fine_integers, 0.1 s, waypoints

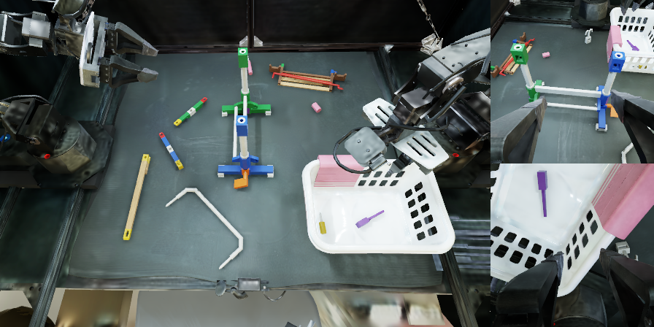R -109 -264 168, -5 -3 -100, 87 50 -5, 31. L 30 181 299, 13 -93 -36, -99 -16 5, 59. Camera -399 -5 674, 50 2 -87, 1 -100 -2
-10900,-26445,16829,-15587,-26950,709,3131,2954,18116,29854,16206,-13320,10637,5904

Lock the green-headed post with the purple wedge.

-13000,-27226,17149,-15718,-26316,-751,3012,2956,17767,29733,16156,-13428,10727,5916
